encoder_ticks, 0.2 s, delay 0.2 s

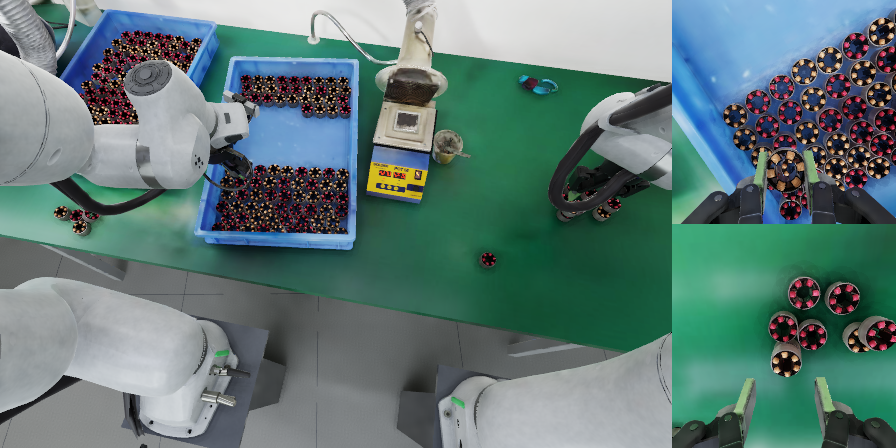R joints 7 14 -26 -133 11 145 -27, 488 -487 95, 0 0 -100, 1 -100 0, 55. L joints -4 -13 5 -165 -6 164 28, 397 307 120, 19 -5 -98, -33 -94 -1, 34. Camera -2 -3 831, 40 8 -91, 19 -98 0
2128,2204,1747,535,2171,3696,1746,55,2003,1898,2108,165,1976,3909,2369,34

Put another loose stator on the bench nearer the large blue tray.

2128,2206,1747,537,2172,3692,1746,55,1985,1891,1963,139,1976,3980,2163,0
